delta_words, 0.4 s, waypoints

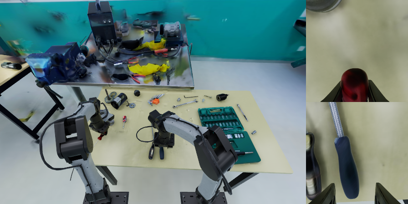R 39 746 355, 0 100 -1, 100 0 -10, 44. L -317 761 455, 2 100 1, 91 -1 -41, 26. Camera 809, -2 74 68, 100 3 0

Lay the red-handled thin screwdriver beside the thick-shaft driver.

R right 94 up 13 near 10 cw 20 open 1 L right 89 up 23 near 28 tipaway 1 cw 31 close 26
